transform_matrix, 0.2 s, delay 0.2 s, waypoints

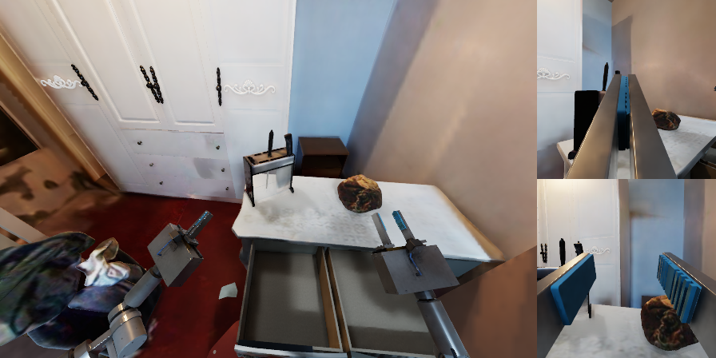R 349 -320 223, 93 13 35, 13 -99 1, 51. L 367 176 200, 64 -62 45, -70 -72 0, 0. Base. Camera 58 1 593, 77 0 -63, 0 -100 0
right matrix: -0.347 0.134 0.928 0.349 -0.041 -0.991 0.127 -0.320 0.937 0.006 0.350 0.223; gripper: 0.051
left matrix: -0.323 -0.698 0.639 0.367 0.314 -0.716 -0.623 0.176 0.893 -0.001 0.451 0.200; gripper: 0.000
base: 0.000 0.000 0.000

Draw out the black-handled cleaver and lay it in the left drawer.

right matrix: -0.352 0.131 0.927 0.349 -0.040 -0.991 0.125 -0.320 0.935 0.007 0.354 0.224; gripper: 0.052
left matrix: -0.331 -0.698 0.635 0.367 0.317 -0.716 -0.621 0.176 0.889 -0.004 0.459 0.201
base: 0.002 0.019 0.005
